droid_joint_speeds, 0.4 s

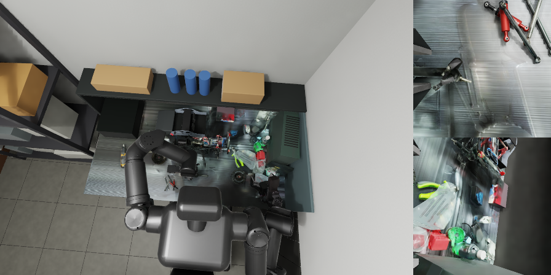R joints 53 -7 -41 -158 -23 49 31, 257 -326 222, 79 23 -57, 26 -97 -3, 107. L joints 87 163 51 -114 -85 -54 -20, 250 81 44, -1 0 -100, 100 0 -1, 36. Camera 65 -19 1357, 32 1 -95, 8 -100 2

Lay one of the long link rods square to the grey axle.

[0.00, 0.00, 0.00, 0.00, 0.00, 0.00, 0.00, 0.00, -0.07, -0.28, 0.17, 0.00, 1.20, 0.22, -0.86, 0.88]
